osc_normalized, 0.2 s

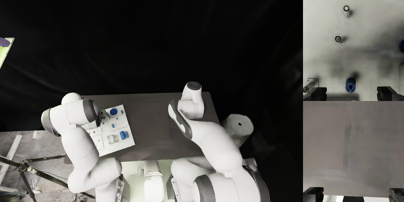R 331 -251 311, 1 -1 -100, 2 -100 1, 78. L 432 366 38, 0 0 -100, 28 -96 0, 61. Camera -178 -7 1208, 57 -4 -82, -6 -100 1

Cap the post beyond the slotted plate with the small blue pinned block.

[0.000, 0.000, 0.000, 0.000, 0.000, 0.000, -1.00, 0.002, 0.000, -0.010, -0.006, 0.001, 0.001, -0.31]
